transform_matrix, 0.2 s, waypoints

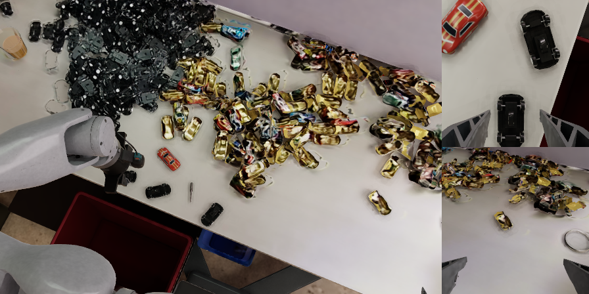R 252 -397 192, 75 32 -58, 39 -92 -1, 78. L 256 325 57, 3 -14 -99, -96 -29 1, 40. Camera 94 12 1099, 28 12 -95, 38 -93 0
right matrix: 0.539 0.388 0.748 0.252 0.215 -0.921 0.324 -0.397 0.815 -0.014 -0.580 0.192; gripper: 0.078
left matrix: 0.291 -0.956 0.028 0.256 -0.947 -0.292 -0.137 0.325 0.139 0.014 -0.990 0.057; gripper: 0.040

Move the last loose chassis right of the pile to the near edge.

left matrix: 0.297 -0.954 0.039 0.258 -0.945 -0.300 -0.134 0.326 0.139 0.003 -0.990 0.088; gripper: 0.041
